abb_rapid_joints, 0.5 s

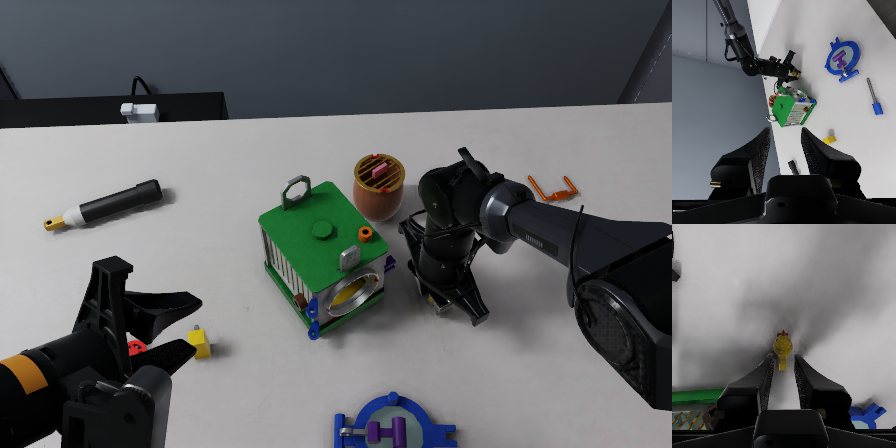R joints 29 123 -83 0 56 85, 368 -144 21, 0 -3 -100, -90 -44 1, 27. L joints -34 51 -43 -27 38 111, 217 134 268, 60 -59 -54, -51 24 -83, 40. Camera -8 16 719, 59 -4 -81, -6 -100 0
T_ROB_R: MoveAbsJ [29.5,123.4,-83.3,-0.5,56.4,85.5], vmax, fine, tool0;
T_ROB_R: g_MoveTo 27.2;
T_ROB_L: MoveAbsJ [-34.4,50.6,-43.4,-26.8,37.9,111.1], vmax, fine, tool0;
T_ROB_L: g_MoveTo 40.0;

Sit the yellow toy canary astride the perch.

T_ROB_R: MoveAbsJ [29.5,123.5,-83.3,-0.5,56.3,85.5], vmax, fine, tool0;
T_ROB_R: g_MoveTo 0.0;
T_ROB_L: g_MoveTo 40.6;
